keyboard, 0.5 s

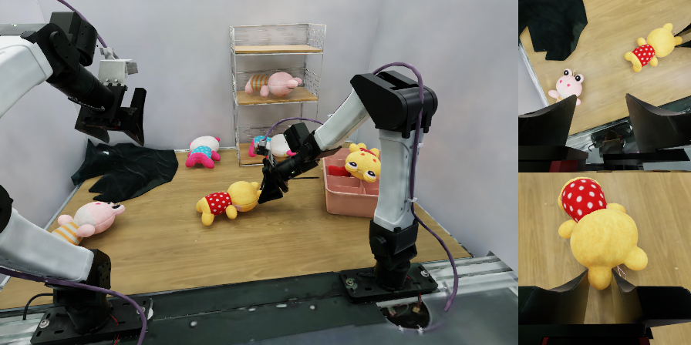R 6 479 687, -85 52 0, 3 4 100, 31. L -303 243 580, 13 72 69, 98 0 -18, 82. Camera 533, 0 50 86, 100 0 0

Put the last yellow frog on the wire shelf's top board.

R> r49 w2 x31 L> x1
